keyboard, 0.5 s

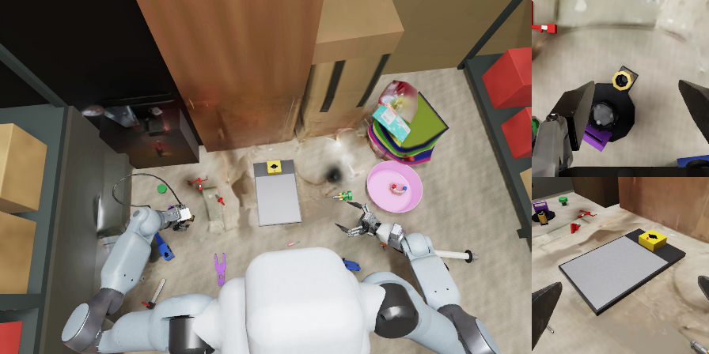R 281 1260 297, -79 35 50, 53 -1 85, 101. L -359 1345 299, 21 94 26, 34 18 -92, 66. Camera 1493, -1 94 34, 100 1 0

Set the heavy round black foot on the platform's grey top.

L> a43 f21 w20 k6 e16 j8 x1
